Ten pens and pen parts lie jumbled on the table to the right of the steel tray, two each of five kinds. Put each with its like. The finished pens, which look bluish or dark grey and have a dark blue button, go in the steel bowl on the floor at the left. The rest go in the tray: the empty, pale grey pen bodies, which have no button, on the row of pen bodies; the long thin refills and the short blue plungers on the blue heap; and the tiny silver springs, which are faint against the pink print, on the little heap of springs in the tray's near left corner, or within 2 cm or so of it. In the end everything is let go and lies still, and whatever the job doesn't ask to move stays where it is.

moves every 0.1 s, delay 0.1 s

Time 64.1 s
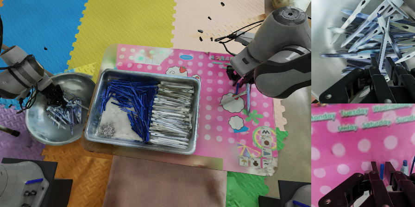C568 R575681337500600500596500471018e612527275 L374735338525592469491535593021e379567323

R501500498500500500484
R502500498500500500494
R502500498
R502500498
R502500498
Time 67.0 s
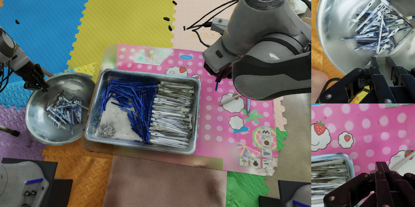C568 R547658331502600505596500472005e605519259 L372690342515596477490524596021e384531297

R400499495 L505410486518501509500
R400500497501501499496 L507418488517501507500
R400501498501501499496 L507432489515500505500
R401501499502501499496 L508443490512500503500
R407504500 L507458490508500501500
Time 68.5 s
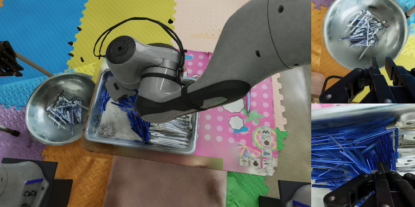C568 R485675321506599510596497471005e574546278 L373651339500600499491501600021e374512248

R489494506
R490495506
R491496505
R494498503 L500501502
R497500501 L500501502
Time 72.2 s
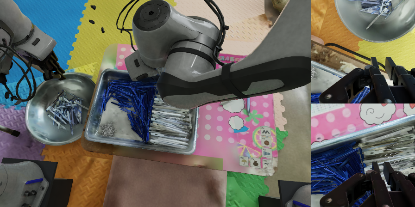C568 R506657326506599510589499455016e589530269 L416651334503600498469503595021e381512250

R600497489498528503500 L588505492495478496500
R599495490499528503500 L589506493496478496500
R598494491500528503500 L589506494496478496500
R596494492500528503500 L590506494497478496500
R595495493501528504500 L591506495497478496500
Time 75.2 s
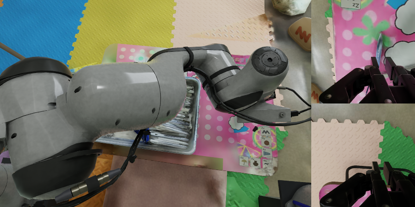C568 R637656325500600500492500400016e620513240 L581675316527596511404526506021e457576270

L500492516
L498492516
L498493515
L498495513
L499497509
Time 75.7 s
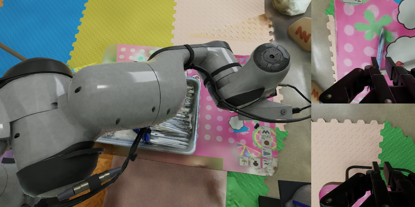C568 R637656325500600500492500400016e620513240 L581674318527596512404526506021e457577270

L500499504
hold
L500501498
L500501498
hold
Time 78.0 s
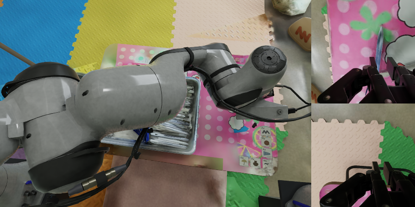C568 R637656326500600500492500400016e620513240 L581678319526596512403525507026e458582271

L504502501
L503502501
L502502501
L501502501
hold
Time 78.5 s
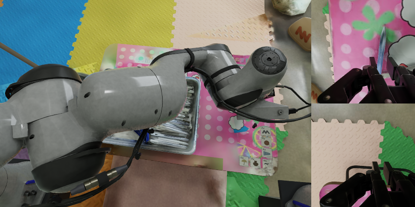C568 R637656326500600500492500400016e620513240 L582679320526596512404526507026e458583271

hold
hold
hold
hold
L500500498500501500474
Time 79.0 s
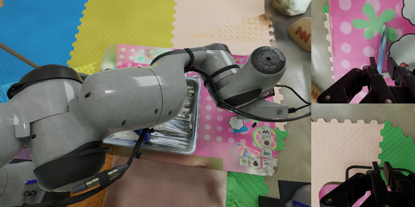C568 R637656325500600500493500400016e620513240 L582679320527596512404526507026e458584272

L500500498500501500474
L500500499500501500478
L499500500500500500488
L499500500500500500492
L499500500500500500492
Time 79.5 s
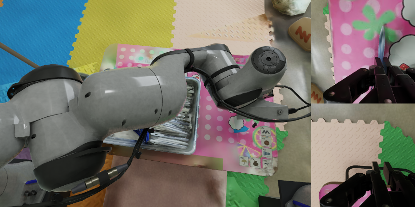C568 R637656325500600500493500400016e620513240 L583679320527596512404526508008e458584272

L499500500500500500492
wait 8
L498491499
L497482499
L494463497
L491446496
L478434495500501501492
L465429493499503501492
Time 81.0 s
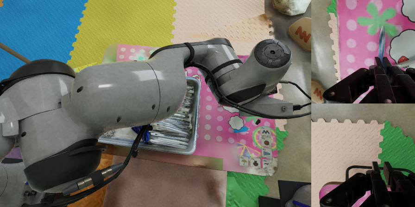C568 R637656325500600500492500400016e620513240 L583671320528595512404527508008e457577271

R491500499500503500500 L442441493499506502492
R482500499500506500500 L423453493498508502492
R469500497500517500500 L405473495497511501492
R460500496500527500500 L393487494497513501492
R455499496500535500500 L385498494497515501492
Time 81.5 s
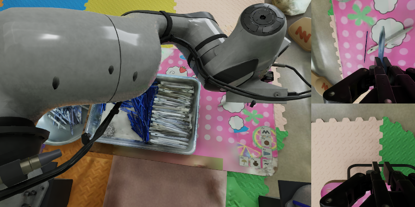C568 R632656325500600500482500402016e619513239 L567652322529595510405527518008e446551271

R455499495501540500500 L381504492497516501492
R456499495501542500500 L384501492497516500492
R457499495501543500500 L388496494498516499492
R457499496501543500500 L392492496499515499492
R457499496501544501500 L395491498499515498492
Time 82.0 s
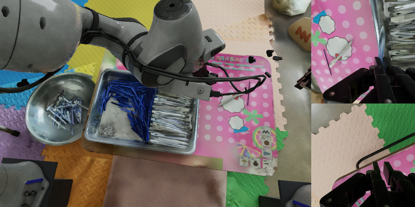C568 R614656323501600499437500423016e615512237 L529654322529596499411527537008e425531273

R456500497501544501500 L397491499499515498492
R456502497501544501500 L399492500500515498492
R457505497501543500500 L400492501500515499492
R457509498501543500500 L402492499499516499492
R459516500501543501500 L404491498498516499492
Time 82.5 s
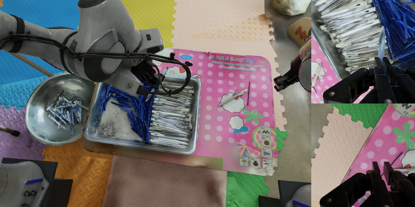C568 R598656321501600499405501468016e612512237 L492655323528596491421528555008e407519269

R460524502501543501500 L405490498498516499492
R466535504500539501500 L406490499498515499492
R472544505500535501500 L407490500498515499492
R480547507500523502500 L408491500497515498492
R485548509500513503500 L408491500497516499492
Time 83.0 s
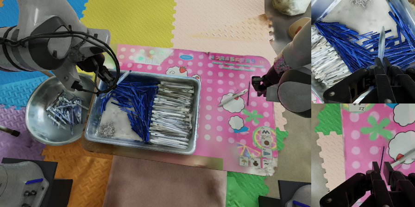C568 R586664318502600501402502519016e611514244 L456655324525595483435529570008e393514261

R490540510499505503500 L408492501498516499492
R494533511499502502500 L408492502498516500492
R496522511 L409494502498516500492
R496514510 L409495502498516500492
R496508509 L410501503498516500492
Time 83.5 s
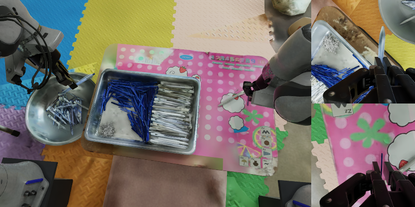C568 R584675318501600499404501527016e613518258 L420655325520595476451531581008e384513256

R497506509 L411508503498516500492
R497505508 L415521503498516500492
R498505508 L418534504497516501492
R498505506 L428554505496517501492
R499505504 L436569508497517502492
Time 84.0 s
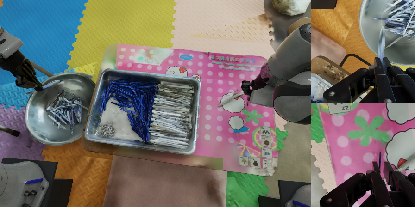C568 R583676320501600500404501526016e613518260 L388660325515595472469532590008e380514261

R499504502 L449583511497516503492
R499502501 L459591512497516504492
L472593513497513504492
L483593513497510503492
R501498500 L491589513498506502492
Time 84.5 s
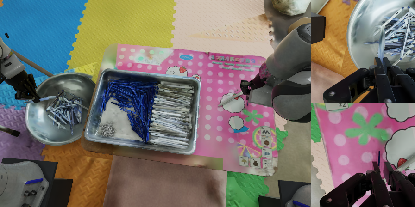C568 R583677320500600500403500526016e613520262 L373686324507594468488533594008e382523287

R501498499 L494585513498503501492
R501498499 L494578512
R501498499 L494572512
R501498499 L494565512
R501498499 L495560512
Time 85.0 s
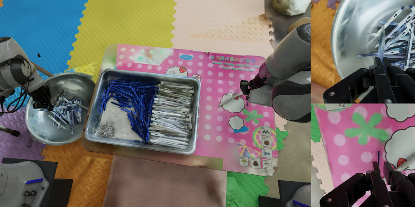C568 R583677321500600500403500526016e613520262 L372712324504594465493535593008e383543310

R501498499 L496553512
R501498499 L496548511
R501498499 L496541511
R501498499 L495536510
R501499498 L495529510
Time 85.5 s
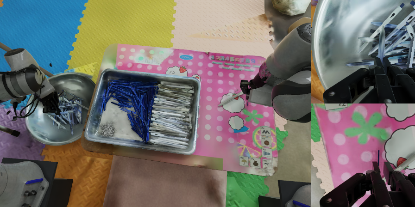C568 R583677321500600500403500526016e613519262 L372728325505593464493536593008e381557319

R501500498 L495524509
R501500497 L495518509502498501492
R501500498 L495513509502498501492
L495509508502498501514
L495507508501498501512
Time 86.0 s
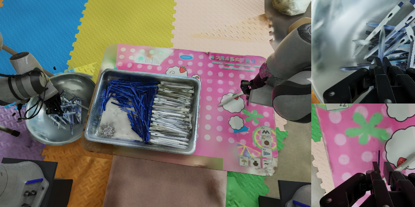C568 R583677321500600500403500526016e613519261 L372733325504593465493536593008e381563321

L495506507501498501512
L495506507
L495506505
L496505503
L496503501
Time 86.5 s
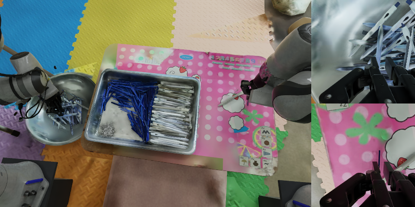C568 R583677320500600500403500526016e613519261 L372734327505594465492535593021e381564322

L497501500
L498500500
hold
hold
hold
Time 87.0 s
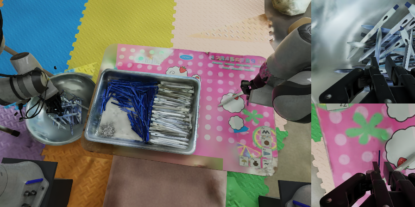C568 R583677320500600500403500526016e613519261 L371735327504594465491535593021e381565322

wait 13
R499504500500498501500
R499507499500496501500
R499509499500496501500
R498512499500496501500
R498514499500497501500
R498514500500497501500
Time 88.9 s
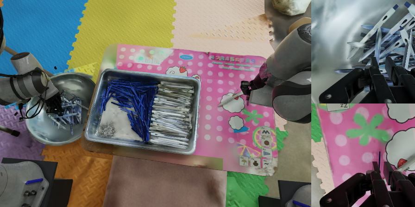C568 R583677320500600499403501525016e613519262 L371735327504594465492535593021e381565322

R499514501
R498514503
R498512504502498501500
R497511505
R496509505
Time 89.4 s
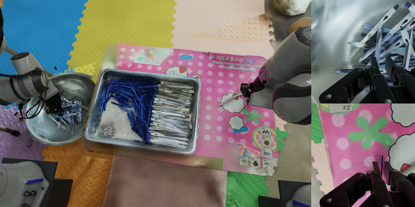C568 R584679319501600498403501523016e613520263 L371735327504594465492535593021e381565322

R496508505
R496508505
R496508505
R496507504
R497506503
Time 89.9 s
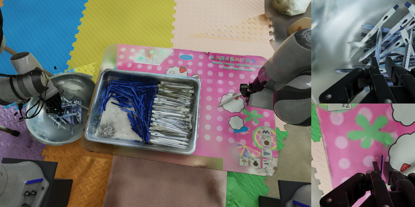C568 R583680319500600500403500523016e613521265 L371735327504594465492535593021e381565322

R498503502
hold
hold
hold
R500501499500500500484
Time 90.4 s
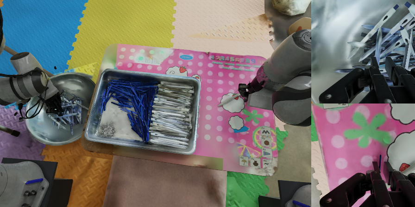C568 R583681320500600500403500523016e613522266 L371735327504594465492535593021e381565322

R500501499500500500484
R500501499500500500488
R500498498
R500498498
R500498498
R500498498
R500498498
R500498498
R500498498
R500498498
R500498498
R500498498
R500498498
R500498498
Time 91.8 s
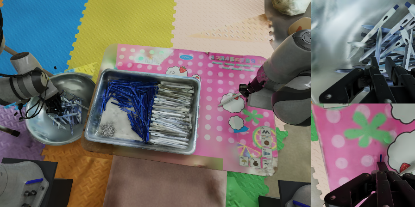C568 R583681320500600500403500522001e613522266 L371735327504594465492535593021e381565322

R501498499
R502498499
R503498500
R503498500
R502498500
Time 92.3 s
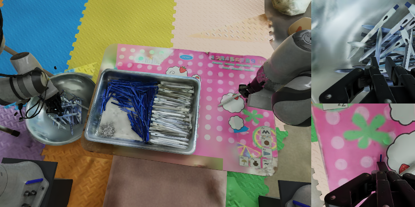C568 R583681320500600500403500523001e613522266 L371735327504594465491535593021e381565322

hold
hold
hold
R500492500 L500493500
R500483500 L500485500
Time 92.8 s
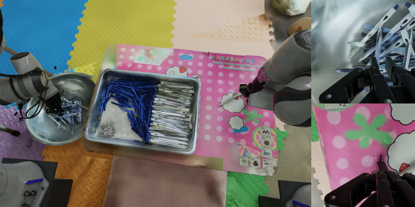C568 R583680320500600500403499523001e613521264 L371735327504594466491535593021e381564322

R499465500 L500469500
R499449499 L500454499
R487442497500498498499 L499437498500500500540
R476440494501496498499 L500424496499500499540
R453455489501494498499 L500421494498500499540
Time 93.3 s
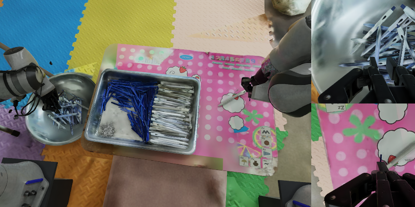C568 R580668320498600499403498523001e611516253 L371725328504594467491533594029e382555318

R435470487501493498499 L500423493498500499540
R419485486500492499499 L499434492498501500540
R409494487499494500499 L499444491498501500536
R405499490498494500499 L499459491498502500526
R403503493498494500499 L498469492498502500516
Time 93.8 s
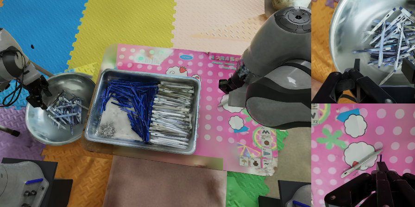C568 R556657314500600502401499512001e606514242 L371702329505594468490533594078e384536304

R402505495497494500499 L497481493498501501506
R401507496497495500499 L496489494
R400508496497495500499 L496493495
R399509496497495499499 L496496496498502501500
R402511497497495499499 L495496496498502500500
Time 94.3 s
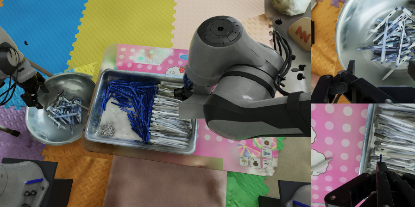C568 R522656307499600502400499500001e600519254 L372697328505594468490533594089e384531299

R404512500498496499499 L496496498
R412517503499497498499 L497496499
R419521505499498498499 L499497500
R435533507
R449543510
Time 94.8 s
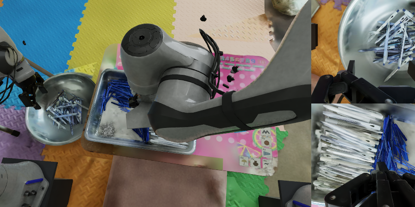C568 R490655301497600499400497491001e587529267 L371696327505594466491534594089e384531298

R467549512501502497499
R480551514501502497499
R489544514502503497499
R493536514503503498499
R494525513503503498499
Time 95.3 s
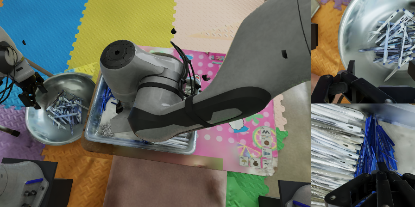C568 R480667301499600497400499490001e578539273 L371696327505594466491534594089e383531298

R494518512504503499499
R494514512504503499499
R495513512504503499499
R495513511504503499499
R496514511504502499499
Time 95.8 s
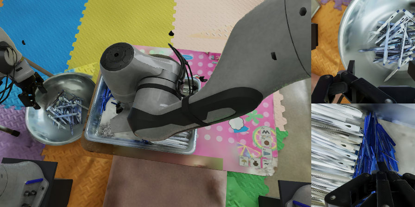C568 R480669301499600497400499491001e576541275 L371696327505594466491534594089e383531298

R496513508503502499499
R496510505
R497505503
R498501502
R500498501
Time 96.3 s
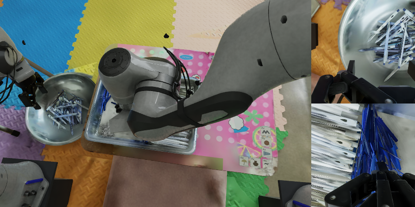C568 R479673304500600500400500493001e574544275 L371696327505594466491534594089e383531298

R501497500
R502498499
R502498499
R502498499
R502498499
R502498499
R502498499
R502498499
R502498499
R502498499
R502499499
R503500498
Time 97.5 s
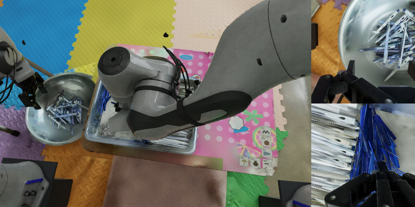C568 R478673304500600500400500493001e574544275 L371696327505594466491534594089e383531298

R503500498
R502500498
hold
hold
hold
